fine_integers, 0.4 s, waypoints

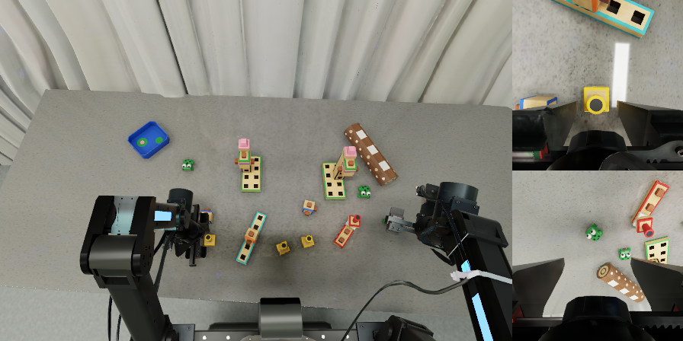R 246 -334 193, 28 -8 -96, 32 95 1, 79. L 267 194 19, -1 -26 -96, -100 1 0, 52. Camera 55 30 936, 43 1 -90, -1 -100 -2
24578,-33359,19278,4590,28062,-547,7925,26673,19383,1901,20662,-20892,2727,5151

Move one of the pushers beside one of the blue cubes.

24557,-33352,19253,4575,28061,-523,7916,26694,19382,1895,20672,-20884,2732,0
